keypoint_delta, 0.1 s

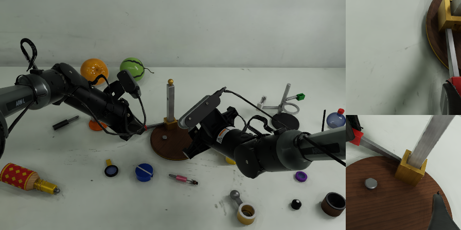R 56 474 492, -41 44 80, 73 -36 58, 25. L -76 493 497, 60 77 24, 40 -3 -91, 10. Camera 527, 1 67 74, 100 -1 0

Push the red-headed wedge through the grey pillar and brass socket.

R500500500500500500500500500 L508499501499498506508497489
